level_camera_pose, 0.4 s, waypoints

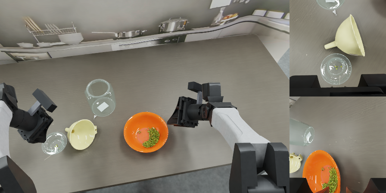R 107 736 391, -61 68 40, 78 61 14, 34. L -368 706 316, 28 93 22, 71 -5 -70, 23. Camera 824, 0 82 58, 100 0 0
R527684348439568540578561514034 L408676329528593522571495430023

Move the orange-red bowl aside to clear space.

R527684348439568540578561515033 L408672329526593527572500430022
